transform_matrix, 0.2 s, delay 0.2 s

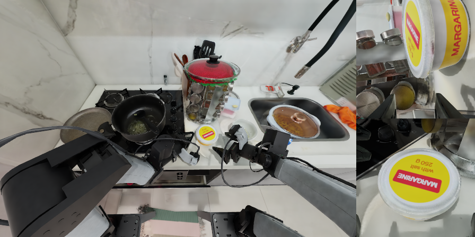R 289 -204 79, 62 62 -48, 70 -71 0, 98. L 317 -69 73, 66 -70 -27, -18 20 -96, 34. Camera 59 -3 554, 60 -2 -80, -1 -100 1
right matrix: 0.340 0.703 0.625 0.289 0.334 -0.711 0.618 -0.204 0.879 -0.001 -0.477 0.079; gripper: 0.098
left matrix: -0.732 -0.184 0.656 0.317 -0.681 0.202 -0.704 -0.069 -0.003 -0.962 -0.274 0.073; gripper: 0.034

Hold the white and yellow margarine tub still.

right matrix: 0.292 0.699 0.653 0.296 0.284 -0.715 0.638 -0.204 0.913 -0.001 -0.407 0.047
left matrix: -0.720 -0.171 0.672 0.319 -0.694 0.182 -0.697 -0.069 -0.003 -0.968 -0.250 0.078
